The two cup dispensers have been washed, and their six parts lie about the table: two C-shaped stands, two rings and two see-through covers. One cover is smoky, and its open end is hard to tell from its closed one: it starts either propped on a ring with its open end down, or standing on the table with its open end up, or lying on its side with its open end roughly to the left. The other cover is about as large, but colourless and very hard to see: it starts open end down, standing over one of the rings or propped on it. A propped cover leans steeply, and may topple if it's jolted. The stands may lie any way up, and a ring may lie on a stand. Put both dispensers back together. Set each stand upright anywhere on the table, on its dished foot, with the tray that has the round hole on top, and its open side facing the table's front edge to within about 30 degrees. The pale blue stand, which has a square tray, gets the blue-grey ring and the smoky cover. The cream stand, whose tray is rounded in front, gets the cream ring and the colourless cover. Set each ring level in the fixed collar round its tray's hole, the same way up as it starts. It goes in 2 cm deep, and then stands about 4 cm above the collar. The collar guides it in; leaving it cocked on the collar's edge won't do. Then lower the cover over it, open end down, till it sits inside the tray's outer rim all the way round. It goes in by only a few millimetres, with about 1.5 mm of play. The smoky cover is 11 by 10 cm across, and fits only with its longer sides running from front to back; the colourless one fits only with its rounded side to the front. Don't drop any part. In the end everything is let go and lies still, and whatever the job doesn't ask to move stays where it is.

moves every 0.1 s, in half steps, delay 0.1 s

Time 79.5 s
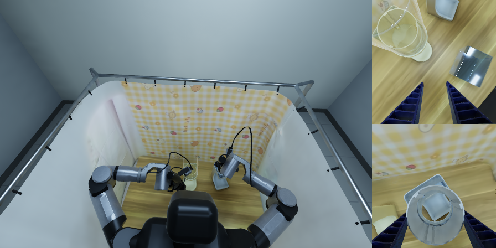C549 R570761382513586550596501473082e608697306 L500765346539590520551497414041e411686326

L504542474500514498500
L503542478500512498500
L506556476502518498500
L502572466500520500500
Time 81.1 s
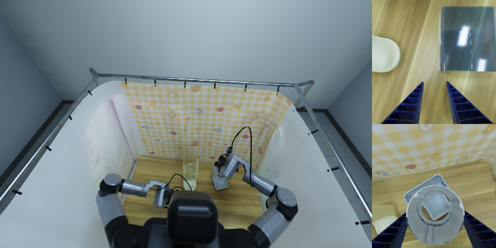C549 R570761382513586550596501473082e608697306 L503797332548587509518500402041e411707325

L499516492500504500500
L501514492
L502514494500504500500
L502510494
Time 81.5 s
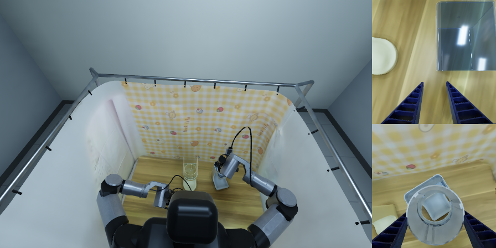C549 R570761382513586550596501473082e608697306 L503800331549587508515500401041e412709325

L500504496
hold
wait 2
R500506502
R500512504
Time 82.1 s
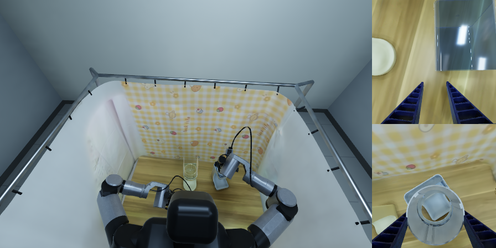C549 R570761382513586550596501473082e608697306 L503800331549587508515500401041e412709325

R502510504
R502512502
R502514500
R500512498
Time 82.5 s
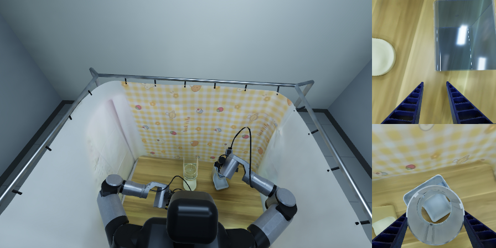C549 R570763382513586550596501473082e608698306 L503800331549587507515500401041e412709325

R500510500
R500514502
R502512500
R502512500
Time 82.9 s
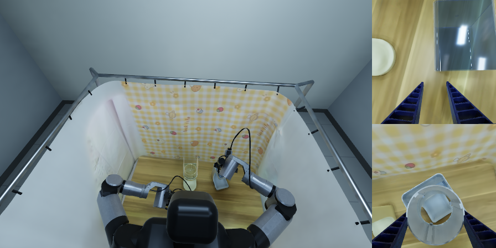C549 R570766382513586550596501473082e608700306 L503800331549587507515500401041e412709325

R502512500
R502512500
R500512500
R500514500
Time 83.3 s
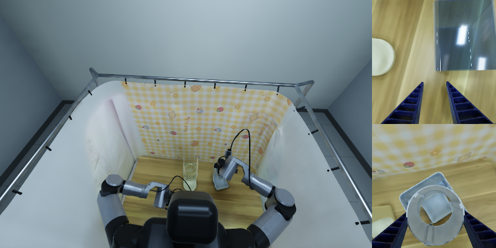C549 R570767382513586550596501473082e608700306 L503800331549587507515500401041e412709325

R502510500
R502504500
hold
hold
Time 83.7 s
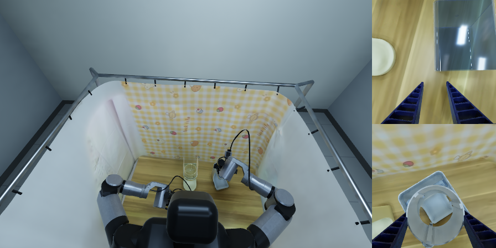C549 R570769382513586550596501473082e608701306 L503800331549587507515500401041e412709325

hold
R500502500500502498523
R500502500500502498523
R500500500500500500517
hold
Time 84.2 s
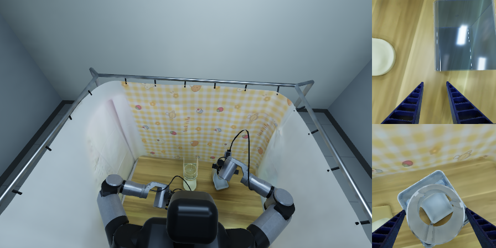C549 R570769382514586550596500472103e608701306 L503800331549587507515500401041e412710325

hold
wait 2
R497482490 L512524499
R495462480 L526548498498498500500
R493454482 L526554498
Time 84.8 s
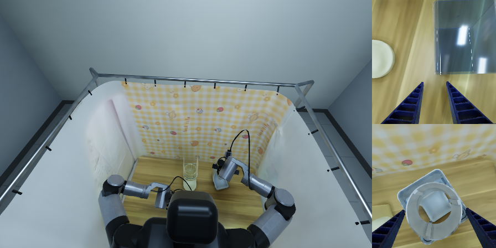C549 R570766380514586549596500472103e608700306 L506805330549587507515500401041e414712325

R493462482 L520546503
R495472486 L514534505
R496486494 L510528503
R498496500 L510524503
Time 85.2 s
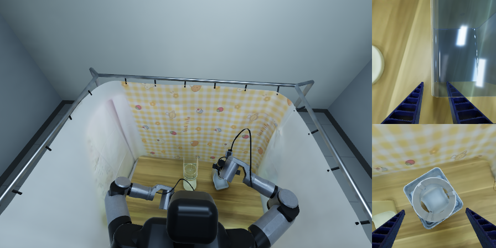C549 R569760377514586550596500473103e609697305 L510812331549587507516499401041e419719325

L508522501
L506518502
L502512502
L504510502
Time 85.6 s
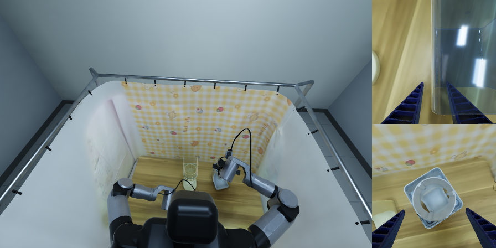C549 R569760377514586550596500473103e609697305 L512815331549587507516499401041e422721325

L506512502
L506514502
L504514502
L500510502500500500460
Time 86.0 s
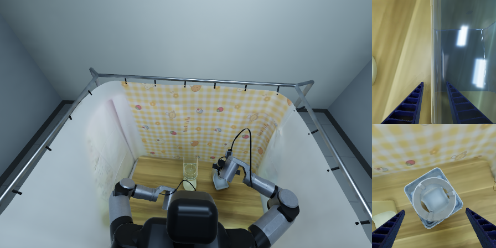C549 R569760377514586550596500472103e609697305 L513818331549587507516499401033e423722325

L498504500500502500460
L498502500500502500475
L498502502500500500495
hold
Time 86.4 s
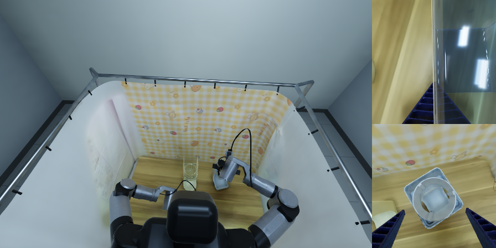C549 R569760377514586550596500472103e609696306 L513818331549587507515499401002e422722324

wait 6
R481474509492486507500 L502464506504496494500
R461448517485474513500 L507428514505490488500
R458432529485474517500 L523416521509486477500
R458434527485474515500 L528426524512484471500
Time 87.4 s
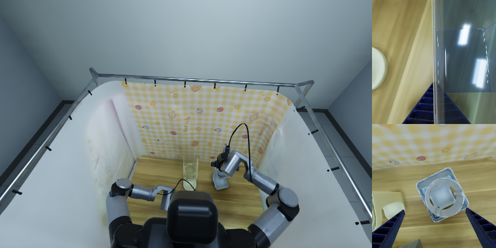C549 R561750380498591541599507491103e606693309 L514807335556581516523503403002e417723321

R461438523485474515500 L524444525512480469500
R461442519483474517500 L526450524512480469500
R467456512481476519500 L524452525512480469500
R470466508481476521500 L524450526512480467500
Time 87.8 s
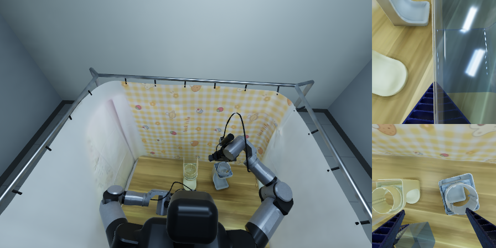C549 R553741383481594528598517508103e600690315 L518798341567568531537506407002e410728313

R480480499481478521500 L522452527512480469500
R484488493481480523500 L522452527512480469500
R485496487479482523500 L524450526512480467500
R487498485479482523500 L520452529512478469500
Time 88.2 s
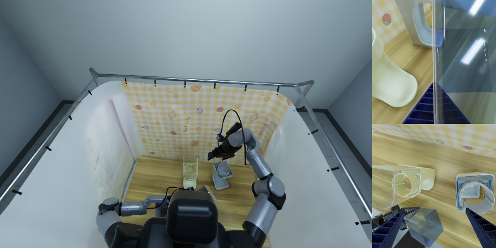C549 R548738380460591508590537522103e594689320 L522788348574546549553505415002e408740298

R492504474482480525500e483496511 L518452531512478469500
R498510466484480527500e494500502 L518452529512480469500
R515522453488480525500 L509472519507488482500
R518526441490480527500 L502490506500496494500
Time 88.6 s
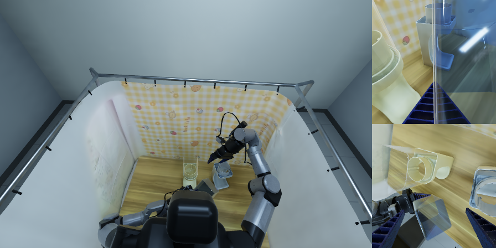C549 R548740372443582491576557531103e593691320 L524783352574532559562501422002e411748288

R515520459493488516500 L502490504
R515518461497490514500 L504486504
R517520449499486518500e542514467 L504488502
R522528444497488516500e542512465 L502490502
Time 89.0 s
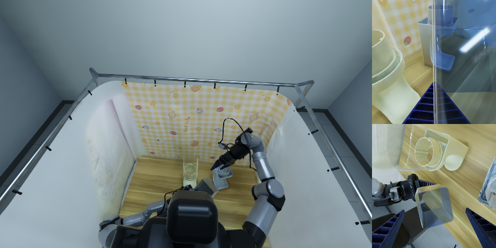C549 R550743364435574484566566536103e598695316 L524782352574532559562501422002e411749288

R514520467497492508500 L502492502
R510516473499494508500 L500494502
R510512471499494510500
R512514471499494510500
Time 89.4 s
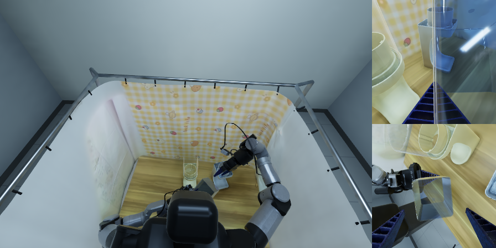C549 R553747356431569479558571539103e603697312 L524781352574531559562501422002e411749288

R509510477499494508500
R509508481498496506500e509490491
R507506486498496506500e510484493
R509510485
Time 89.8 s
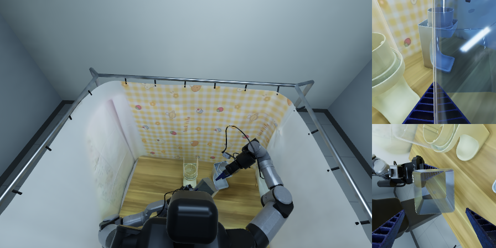C549 R554748353428565476554574541103e605698309 L524781352574531559562501422002e411749288

R505508488500498502500
R505506486500496504500
R505506488498496504500
R504502494
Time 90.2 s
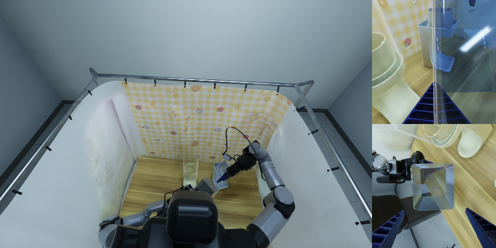C549 R555749350428564474551575542103e606698309 L524781352574531559562501422002e411749288

hold
hold
hold
R492506497
R484512495
